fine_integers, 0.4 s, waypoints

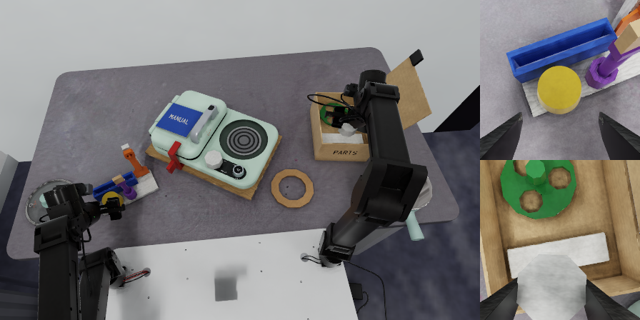R 345 -413 155, 35 -11 -93, -33 -95 -1, 50. L 182 331 93, 57 3 -82, 4 -100 0, 65. Camera -146 -44 865, 50 -3 -87, -9 -100 -1
34476,-41338,15479,29901,-5035,5715,4974,18193,33145,9277,-29821,-654,-9350,6528

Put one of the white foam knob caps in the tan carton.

35552,-45200,12458,29096,-7313,5695,3842,18192,33157,9253,-29818,-647,-9340,6600
